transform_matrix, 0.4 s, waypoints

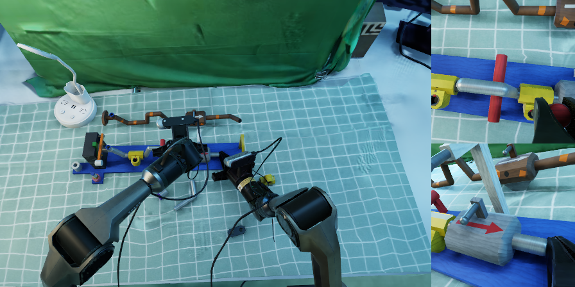R 425 -74 24, 83 46 -32, 39 -88 -27, 0. L 413 55 116, 48 15 -86, 12 -99 -10, 18. Camera 48 -27 902, 43 -3 -90, -3 -100 2
right matrix: 0.405 0.386 0.829 0.425 -0.100 -0.883 0.459 -0.074 0.909 -0.269 -0.319 0.024; gripper: 0.000
left matrix: 0.868 0.121 0.482 0.413 0.055 -0.987 0.149 0.055 0.494 -0.103 -0.864 0.116; gripper: 0.018

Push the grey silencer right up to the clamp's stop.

right matrix: 0.406 0.411 0.816 0.421 -0.088 -0.872 0.482 -0.086 0.910 -0.267 -0.318 0.024
left matrix: 0.865 0.118 0.487 0.413 0.055 -0.988 0.142 0.056 0.498 -0.096 -0.862 0.141; gripper: 0.002
